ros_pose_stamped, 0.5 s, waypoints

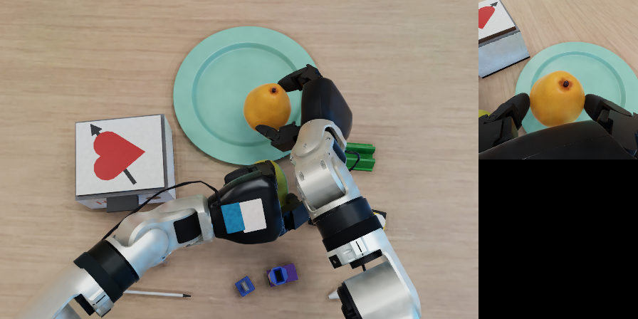R 403 -32 90, 29 67 -68, 90 -43 -4, 63, tips -11 43 136, -13 116 130, -46 39 61. L 271 -22 74, 46 -26 -85, -18 -96 20, 49, tips 5 55 126, 6 113 132, 44 45 57. Camera 145 10 728, 27 1 -96, -1 -100 -2
right_pose: {position: {x: 0.4027, y: -0.0321, z: 0.0905}, orientation: {x: -0.779, y: -0.482, z: -0.329, w: 0.228}}
right_gripper: {position: 0.0627}
right_thumb: {thumb_x: -0.0111, thumb_y: 0.0428, thumb_z: 0.1356}
right_index: {index_x: -0.0132, index_y: 0.1160, index_z: 0.1300}
right_middle: {middle_x: -0.0463, middle_y: 0.0393, middle_z: 0.0608}
left_pose: {position: {x: 0.2708, y: -0.0218, z: 0.0740}, orientation: {x: 0.959, y: -0.063, z: 0.247, w: 0.122}}
left_gripper: {position: 0.0490}
left_thumb: {thumb_x: 0.0055, thumb_y: 0.0553, thumb_z: 0.1258}
left_index: {index_x: 0.0058, index_y: 0.1127, index_z: 0.1323}
left_middle: {middle_x: 0.0440, middle_y: 0.0454, middle_z: 0.0572}

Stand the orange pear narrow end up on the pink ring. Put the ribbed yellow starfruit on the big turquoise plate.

right_pose: {position: {x: 0.3519, y: -0.0929, z: 0.0948}, orientation: {x: -0.694, y: -0.625, z: -0.261, w: 0.246}}
right_gripper: {position: 0.0418}
right_index: {index_x: -0.0133, index_y: 0.1162, index_z: 0.1300}
left_pose: {position: {x: 0.3328, y: 0.0194, z: 0.0735}, orientation: {x: 0.950, y: 0.147, z: 0.268, w: 0.068}}
left_gripper: {position: 0.0358}
left_thumb: {thumb_x: 0.0055, thumb_y: 0.0551, thumb_z: 0.1258}
left_index: {index_x: 0.0059, index_y: 0.1131, index_z: 0.1323}
